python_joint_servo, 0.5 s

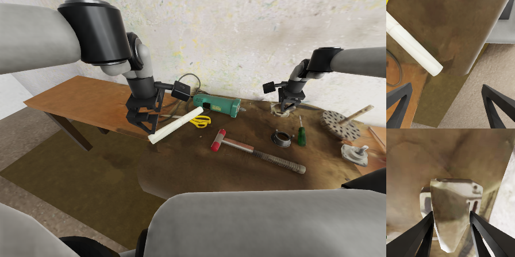R joints 41 138 62 -105 42 32 -66, 550 -331 37, 10 -4 -99, 97 -21 11, 45. L joints -87 80 -69 -142 11 52 -78, 356 179 153, 3 0 -100, -100 1 -3, 89. Torso joints 200. Base. Camera 62 61 411, 70 2 -72, -1 -100 -3
right.servo_j([0.719, 2.402, 1.073, -1.827, 0.735, 0.567, -1.155])
right.gripper.move(0.045)
left.servo_j([-1.518, 1.397, -1.211, -2.480, 0.193, 0.904, -1.360])
left.gripper.move(0.089)
torso.move(0.200)
base.move(0.000, 0.000, 0.000)

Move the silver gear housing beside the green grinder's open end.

right.servo_j([0.677, 2.398, 1.073, -1.834, 0.740, 0.581, -1.201])
right.gripper.move(0.000)
